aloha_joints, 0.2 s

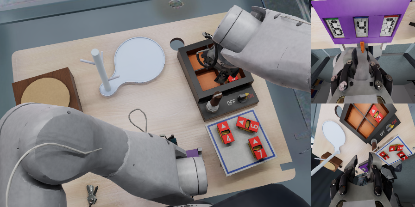R joints 55 -86 -79 -99 130 36 18, 457 -185 228, 18 2 -98, -68 -72 -14, 29. L joints -23 -101 38 -114 -120 37 13, 195 -24 90, 0 0 -100, -6 -100 0, 26. Camera 128 39 1029, 32 -7 -95, -21 -98 0
[-0.407, -1.759, 0.663, -1.989, -2.102, 0.650, 0.233, 0.20, 0.954, -1.496, -1.371, -1.730, 2.267, 0.620, 0.316, 0.23]

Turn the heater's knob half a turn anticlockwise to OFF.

[-0.407, -1.759, 0.663, -1.989, -2.102, 0.650, 0.233, 0.21, 0.860, -1.424, -1.315, -1.720, 2.352, 0.603, 0.131, 0.22]
